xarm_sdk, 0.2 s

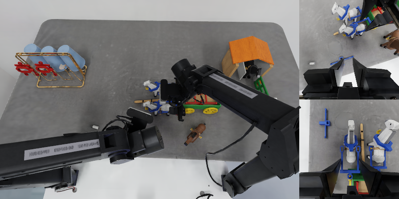R 277 -78 81, -1 35 -94, 100 2 -1, 51. L 159 31 119, 47 -10 -87, -31 -95 -6, 24. Camera 3 -16 717, 43 3 -90, 3 -100 -2
right.set_servo_cartesian([277.0, -78.4, 80.9, -179.5, -20.3, 90.8])
right.set_gripper_position(477)
left.set_servo_cartesian([159.1, 31.3, 119.4, -176.3, -28.9, -20.0])
left.set_gripper_position(228)

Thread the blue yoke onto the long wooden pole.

right.set_gripper_position(371)
left.set_servo_cartesian([151.9, 42.4, 105.0, -178.0, -32.3, -12.1])
left.set_gripper_position(221)
